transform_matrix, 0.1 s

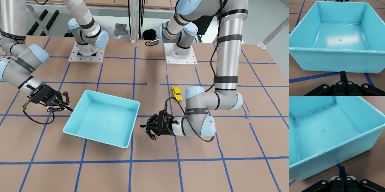R 543 -334 78, 29 62 -73, 80 -57 -17, 0. L 636 50 82, -17 -79 -59, -98 20 2, 0. Camera 814 19 706, -50 6 -87, 2 100 6
right matrix: 0.526 0.800 0.287 0.543 0.538 -0.575 0.616 -0.334 0.658 -0.170 -0.734 0.078; gripper: 0.000
left matrix: -0.098 -0.980 -0.175 0.636 -0.577 0.199 -0.792 0.050 0.811 0.023 -0.585 0.082; gripper: 0.000

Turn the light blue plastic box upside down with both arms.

right matrix: 0.387 0.881 0.270 0.544 0.563 -0.458 0.688 -0.330 0.730 -0.115 -0.674 0.067
left matrix: -0.135 -0.972 -0.192 0.635 -0.558 0.234 -0.796 0.045 0.818 -0.001 -0.575 0.069
